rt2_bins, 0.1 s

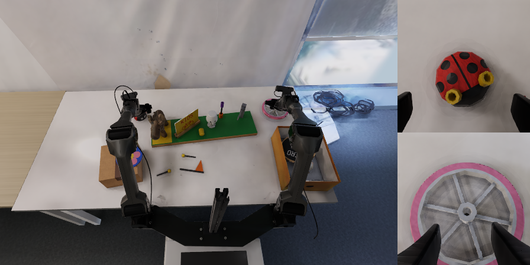R 556 -385 81, 56 -11 -82, -21 -98 0, 49. L 530 393 67, 47 16 -87, 31 -95 0, 97. Camera -196 46 966, 55 1 -84, 0 -100 -1

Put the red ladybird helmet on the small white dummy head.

0 128 128 128 128 128 128 125 128 128 128 128 128 128 2
